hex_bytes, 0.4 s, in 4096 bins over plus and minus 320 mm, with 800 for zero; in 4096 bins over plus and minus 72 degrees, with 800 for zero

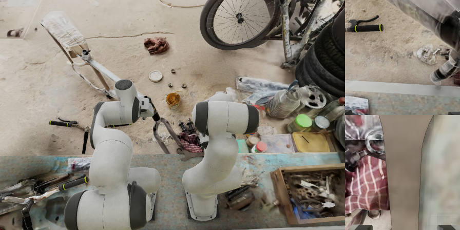R 211 1214 402, -38 93 -2, 7 0 -100, 51. L -180 937 494, 2 100 -2, 100 -2 7, 78. Camera 1390, 1 88 48, 100 -2 0

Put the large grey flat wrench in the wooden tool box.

7FA7FF83680080080055B800800800800800800000
